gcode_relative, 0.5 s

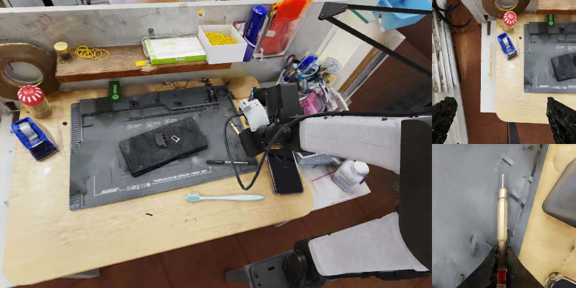R 330 -238 18, 47 12 -88, 26 -97 0, 9. L 274 285 327, 50 2 -87, -1 -100 -2, 94. Camera 53 2 565, 45 -25 -86, -27 -95 13

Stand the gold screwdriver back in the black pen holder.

T1 G91 G1 X-9.2 Y-15.6 Z87.0 A-10.2 B6.7 C8.0 S0.0
